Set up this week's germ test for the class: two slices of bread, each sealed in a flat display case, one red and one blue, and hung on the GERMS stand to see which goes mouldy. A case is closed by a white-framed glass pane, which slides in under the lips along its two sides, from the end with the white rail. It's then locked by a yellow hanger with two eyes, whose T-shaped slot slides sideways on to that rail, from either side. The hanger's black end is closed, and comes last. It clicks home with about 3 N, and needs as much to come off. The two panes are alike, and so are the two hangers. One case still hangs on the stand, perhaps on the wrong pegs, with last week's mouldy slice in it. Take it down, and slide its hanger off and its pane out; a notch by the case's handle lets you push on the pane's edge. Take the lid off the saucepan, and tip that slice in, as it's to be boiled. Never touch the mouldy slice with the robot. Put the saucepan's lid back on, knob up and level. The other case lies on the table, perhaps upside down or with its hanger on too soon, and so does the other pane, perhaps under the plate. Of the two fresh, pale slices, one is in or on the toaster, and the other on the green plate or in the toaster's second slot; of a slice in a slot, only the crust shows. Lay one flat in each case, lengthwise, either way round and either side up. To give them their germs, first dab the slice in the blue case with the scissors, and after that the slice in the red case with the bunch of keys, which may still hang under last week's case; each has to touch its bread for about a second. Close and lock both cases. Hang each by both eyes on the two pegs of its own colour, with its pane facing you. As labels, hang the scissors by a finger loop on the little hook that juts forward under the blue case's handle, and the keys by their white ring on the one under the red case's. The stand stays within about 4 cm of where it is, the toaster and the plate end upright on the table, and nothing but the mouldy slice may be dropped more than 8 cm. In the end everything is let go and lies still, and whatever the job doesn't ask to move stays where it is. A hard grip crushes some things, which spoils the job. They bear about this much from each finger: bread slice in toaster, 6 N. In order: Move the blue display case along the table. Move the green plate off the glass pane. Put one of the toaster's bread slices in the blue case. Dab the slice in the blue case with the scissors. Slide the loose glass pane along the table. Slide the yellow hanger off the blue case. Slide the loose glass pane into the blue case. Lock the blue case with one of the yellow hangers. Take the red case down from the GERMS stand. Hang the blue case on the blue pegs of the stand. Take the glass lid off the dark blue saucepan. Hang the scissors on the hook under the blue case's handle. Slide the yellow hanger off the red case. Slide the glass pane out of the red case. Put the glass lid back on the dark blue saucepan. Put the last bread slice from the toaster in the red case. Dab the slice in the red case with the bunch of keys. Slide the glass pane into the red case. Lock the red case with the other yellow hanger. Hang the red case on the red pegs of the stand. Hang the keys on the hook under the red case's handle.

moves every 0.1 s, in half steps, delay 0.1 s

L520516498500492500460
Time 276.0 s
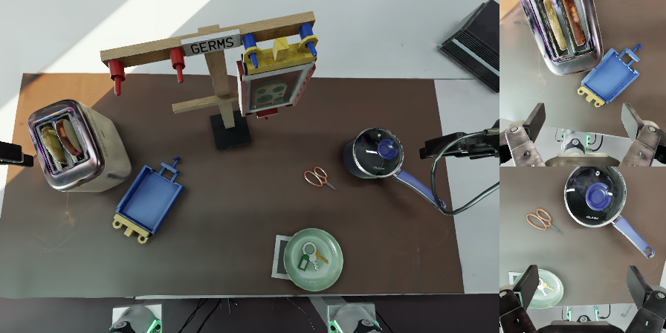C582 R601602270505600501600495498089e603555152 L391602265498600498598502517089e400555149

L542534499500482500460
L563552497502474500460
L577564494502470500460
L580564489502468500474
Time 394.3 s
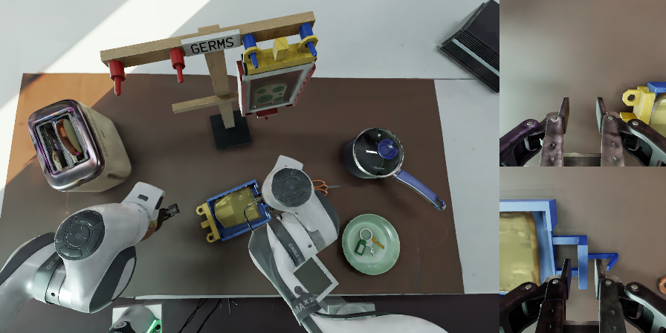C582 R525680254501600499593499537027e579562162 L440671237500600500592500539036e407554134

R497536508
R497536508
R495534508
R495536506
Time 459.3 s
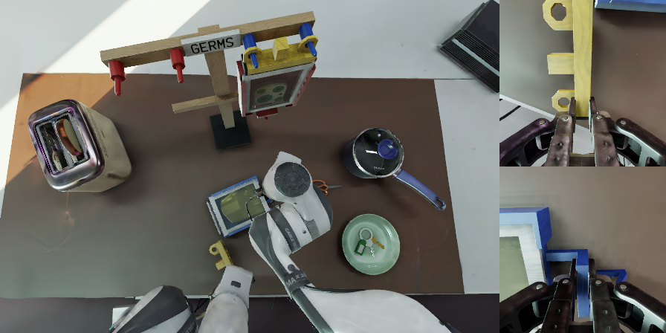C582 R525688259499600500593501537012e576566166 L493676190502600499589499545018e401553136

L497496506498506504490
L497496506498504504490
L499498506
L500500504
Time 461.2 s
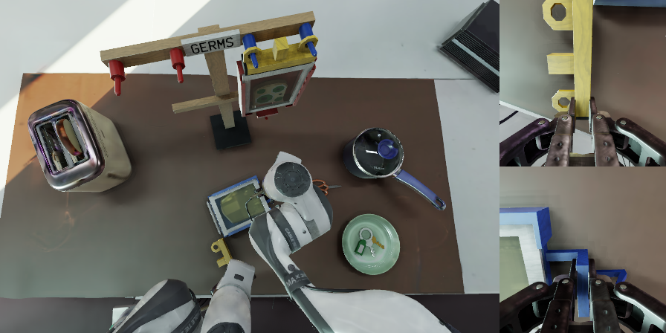C582 R525688259499600500593501537012e576566166 L493680190500600496591502543018e406554139

L497528510502498498490
L496516516500500496490
L500508514
L503504512498504496490
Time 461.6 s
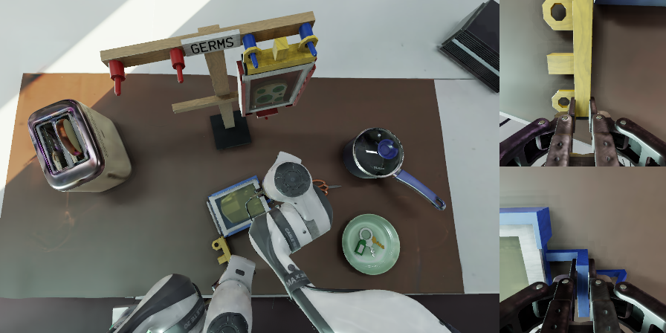C582 R525688259499600500593501537012e576566166 L493684191500600496590502543018e409554140

L507504511498506496490
L511504511496508496490
L509506511496506496490
L509508511494506495490
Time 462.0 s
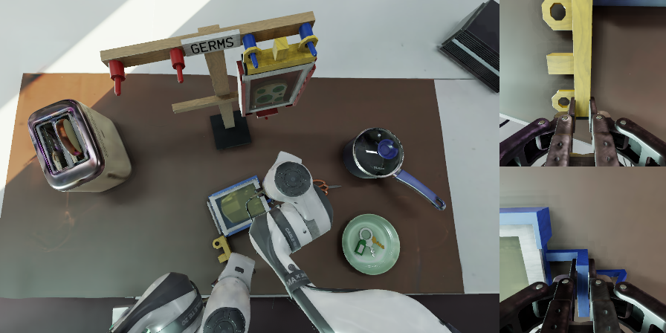C582 R526688259499600500593501537012e576566166 L493684192501600494591501541018e409554141

R498502498 L507506511496504498490
R498502498 L507506511
R498502498 L505506513
R498502498 L504506517
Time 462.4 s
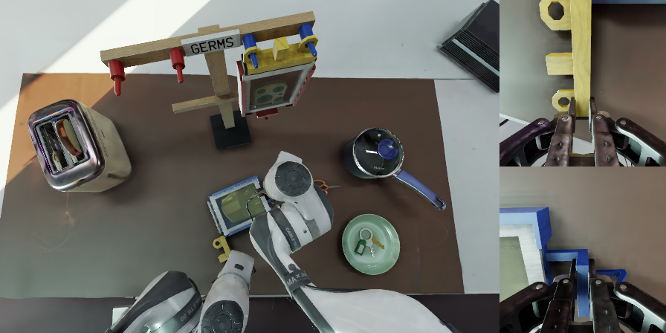C582 R526688259499600500593501537012e576566166 L494684192502600492592501540018e409554141

R498502498 L502506518500504498490
R496502498 L500504520
R496502498 L500504520
R496502498 L500502518500502496490
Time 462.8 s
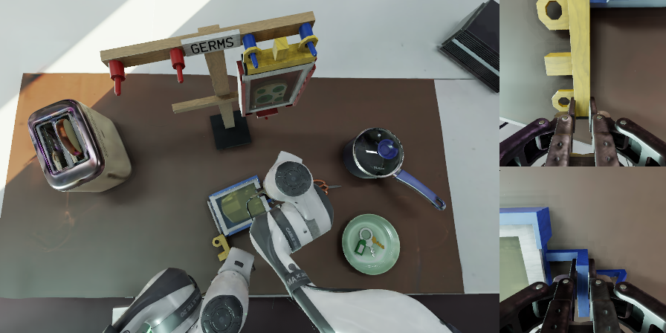C582 R526688259499600500593501537012e576566166 L493685193502600491592502539018e410554142

R496502498 L498500518502502498490
R496502498 L494500521504502498490
R496502498 L489500523508502501490
R496502498 L487500527510500501490
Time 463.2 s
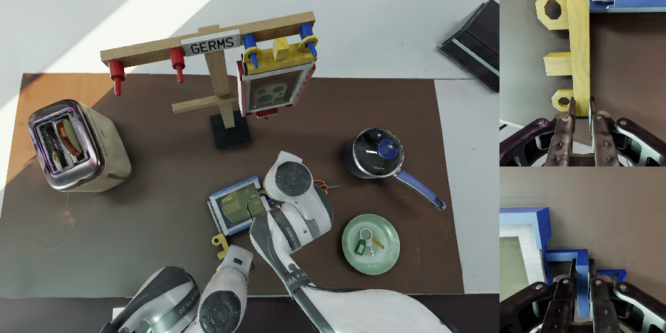C582 R526688259499600500593501537012e576566166 L493685194502599490592502539018e410554142

R496502498 L485500531510500501490
R496502498 L482500534512500503490
R496502498 L485498529510500503490
R496502498 L485498529510500503490
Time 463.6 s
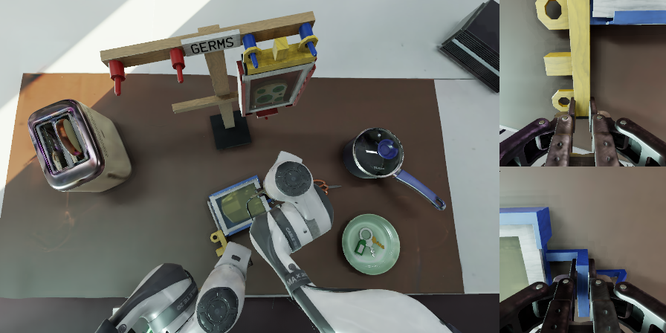C582 R526688259499600500593501537012e576566166 L491685197502600492592501539018e410554143

R496502498 L485498527510500503490
R496502498 L485498527510502503490
R496502498 L485498527510500503490
R496502498 L483498526510500503490
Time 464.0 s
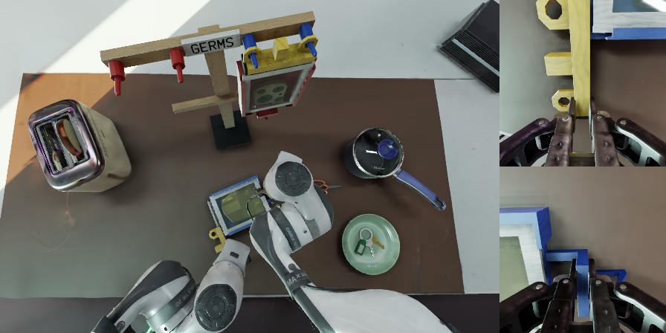C582 R526688259499600500593501537012e576566166 L490685200501600493592501539018e410555143

R496502498 L483498528510500503490
R496502498 L485498525508500501490
R496502498 L488498519508500501490
R496502498 L491498513506500501490
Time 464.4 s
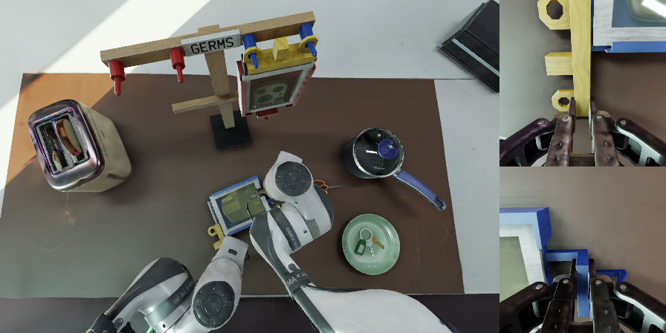C582 R526688259499600500593501537012e576566166 L489685202501600495592501539018e410555143

R496502498 L491498509506502503490
R496502498 L491498507506502503490
R496502498 L493498507506500503490
R496502498 L493498507506500503490
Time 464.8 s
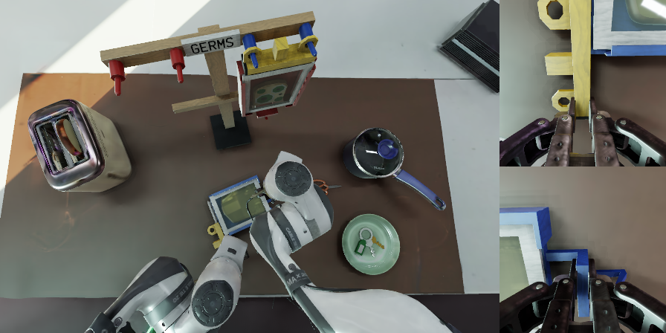C582 R526688259499600500593501537012e576566166 L488685203501600495592501538018e410555143

R496502498 L493498505
R496502498 L496498504
R496502498
R496502498
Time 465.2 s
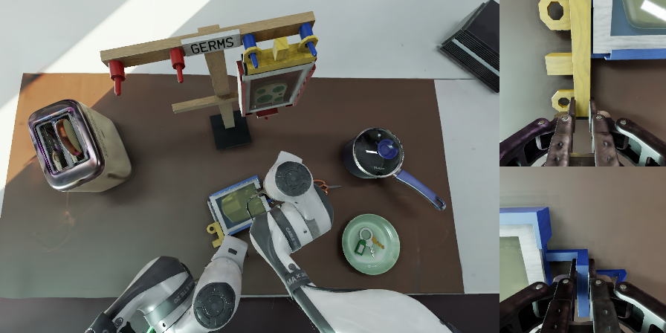C582 R526688259499600499593501537012e576566166 L488685204500600497593502538018e410555143

R496502498
R496502498
R496502498
R496502498 L498498496
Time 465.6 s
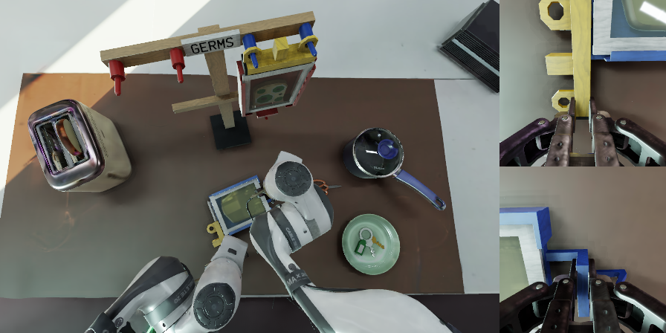C582 R526688259499600499593501537012e576566166 L488685204500600498592501538018e410555143

R496502498 L498498496
R496502498 L498498496
R496502498 L498498496
R496502498 L498498496500500498514
R496502498 L498498496500500498512
R496502498 L498498496500500498513
R496502498 L496500496500500500505
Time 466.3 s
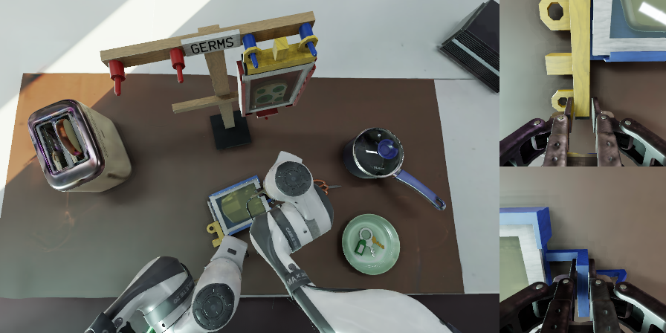C582 R526688259499600499593501537012e576566166 L488685204500600498592500539028e410555143

R496502498 L496500496
R496502498 L496500496
R496502498 L498500496
R496502498
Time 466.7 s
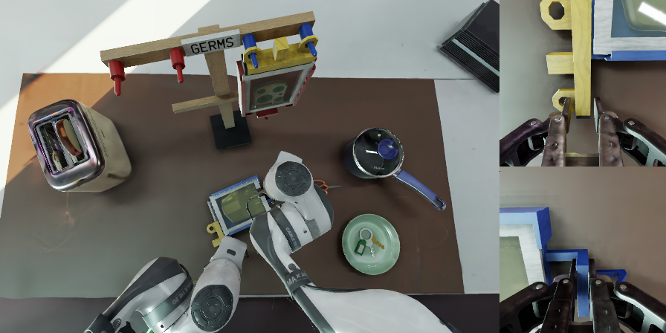C582 R526688259499600499593501537012e576566166 L488685204501600498592500539030e410554143

R496502498
R496502498
R496502498
R496502498 L505500487
R496502498 L511500475
R496502498 L516500464
R496502498 L521500456502500500500
R496502498 L521500454
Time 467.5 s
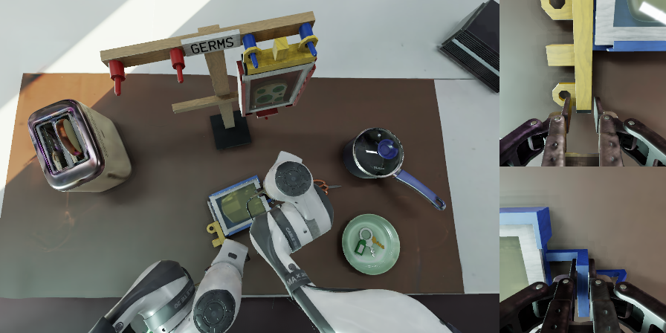C582 R526688259499600499593501537012e576566166 L489685201500600498592500539030e409554142

R496502498 L521500454504500500500
R496502498 L515500469
R496502498 L512500483
R496502498 L497506490
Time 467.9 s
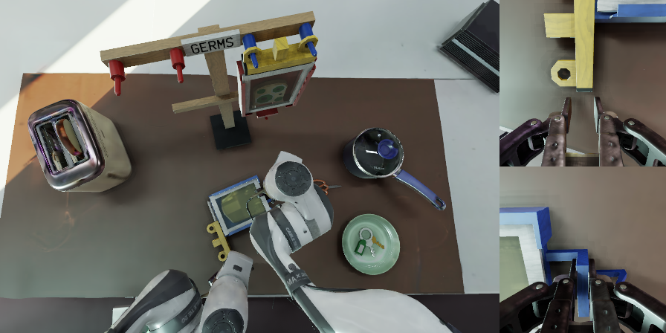C582 R526688259499600499593501537012e576566166 L491685195499600499592501539030e409554141

R496502498 L483512490
R496502498 L473516485
R496502498 L468516484
R496502498 L472510499
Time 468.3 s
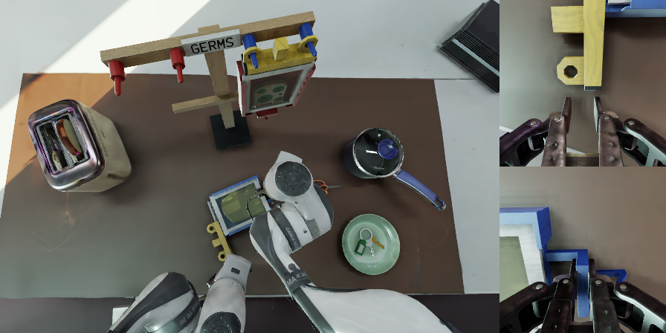C582 R526688259499600499593501537012e576566166 L489687193499600499592501539030e408554140

R496502498 L478504514
R496502498 L483500528
R496502498 L486498537
R496502498 L485500545
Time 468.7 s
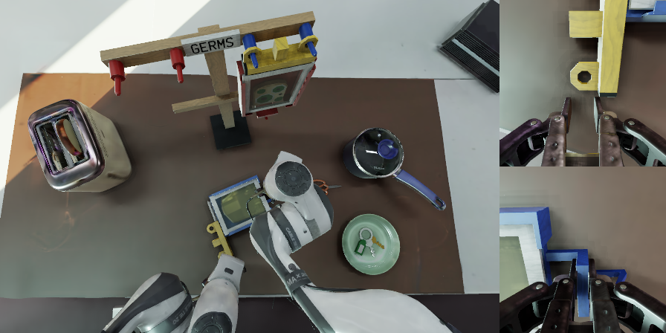C582 R526688259499600499593501537012e576566166 L485688194499600500591501541030e406554140

R496502498 L485500549
R496502498 L484500551
R496502498 L488500551
R496502498 L493500548
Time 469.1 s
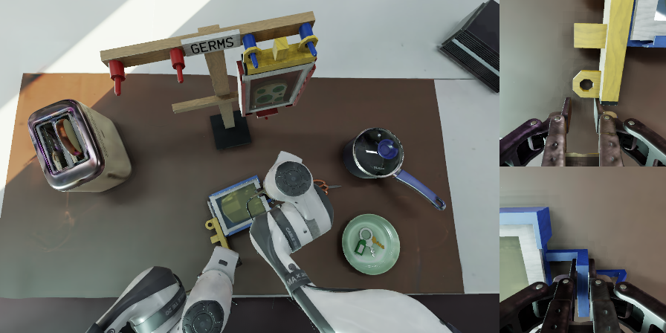C582 R526688259499600499593501537012e576566166 L482688198500600500591501541030e405554140

R496502498 L500500538
R496502498 L502500534
R496502498 L502502532
R496502498 L502502536
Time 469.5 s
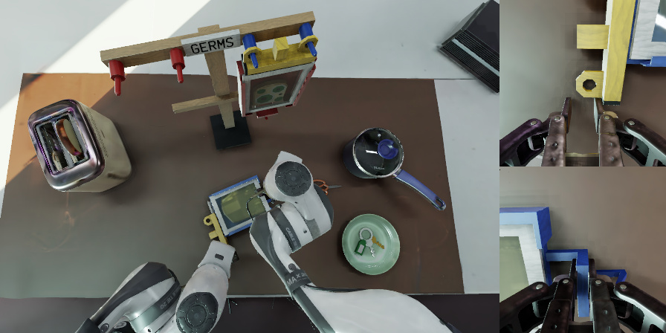C582 R526688259499600499593501537012e576566166 L480688201500600500591500541030e405554141

R496502498 L500502538
R496502498 L500504540
R496502498 L502504534
R496502498 L505506531
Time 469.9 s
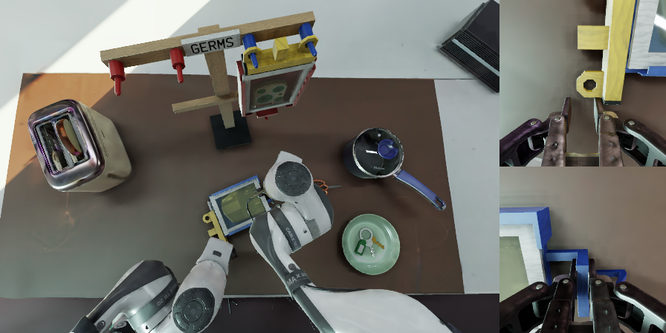C582 R526688259499600499593501537012e576566166 L479687204501600500591500541030e405554141

R496502498 L507506525500506502500
R496502498 L510506523500506502500
R496502498 L510506523
R496502498 L508506523
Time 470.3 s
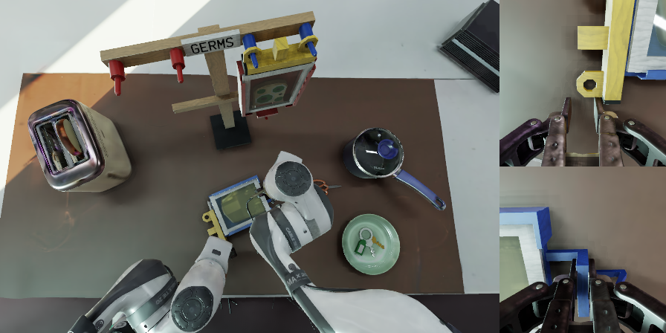C582 R526688259499600499593501537012e576566166 L479687204501600500591499541030e405554141

R496502498 L506508521
R496502498 L504508515
R496502498 L503508508
R496502498 L502504502
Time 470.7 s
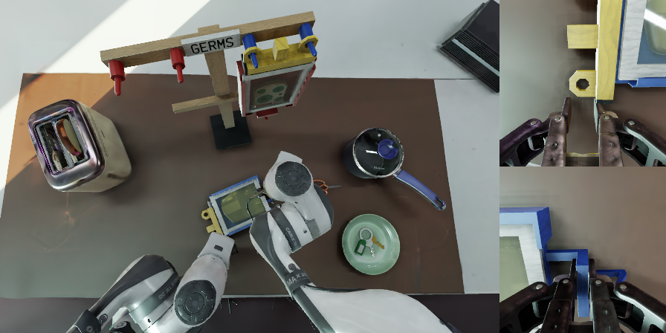C582 R526688259499600499593501537012e576566166 L480688207500600500592500539030e407554143

R496502498
R496502498 L500496496
R496502498 L499496494
R496502498 L499496494
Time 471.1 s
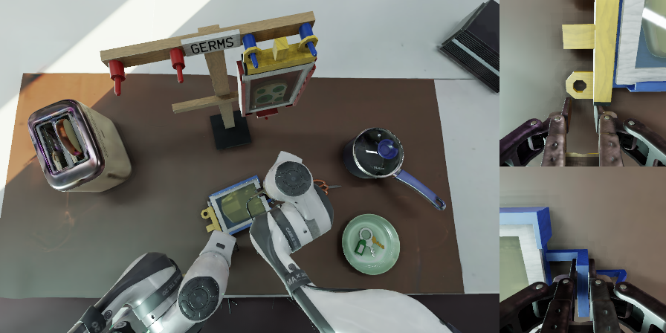C582 R526688259499600499593501537012e576566166 L480689208499600500592501539030e408554144

R496502498 L499496494
R496502498 L499496494
R496502498 L499496494
R496502498 L499496494
R496502498 L499496494
R496502498 L493496507
R496502498 L488496521
R496502498 L485496529
R496502498 L487496531
R496502498 L491498529
R496502498 L493498525
